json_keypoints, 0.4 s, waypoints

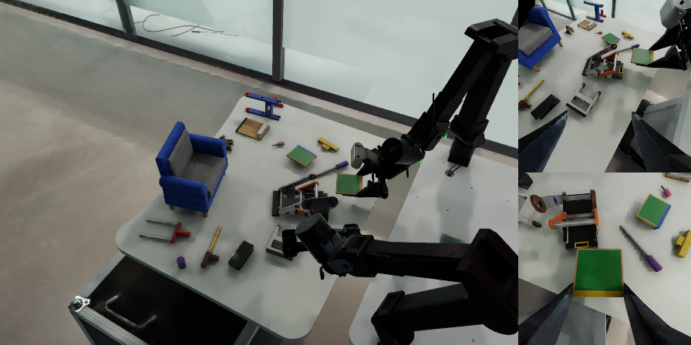R 211 -85 60, 57 20 -80, 33 -94 0, 70. L 237 166 131, 43 -63 -65, -83 -56 0, 93. Camera 58 757 1024, 32 -58 -75, -88 -48 0
{"right": {"points": [142.2, -108.4, 155.5, 195.9, -42.0, 59.9, 225.5, -127.4, 59.9]}, "left": {"points": [185.0, 241.7, 208.4, 189.9, 134.0, 131.0, 283.3, 197.9, 130.8]}}

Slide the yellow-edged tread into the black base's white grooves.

{"right": {"points": [152.0, -79.5, 145.4, 214.0, -31.9, 51.1, 230.3, -78.2, 51.2]}, "left": {"points": [185.0, 241.7, 208.4, 189.7, 133.9, 131.0, 283.7, 198.0, 130.9]}}
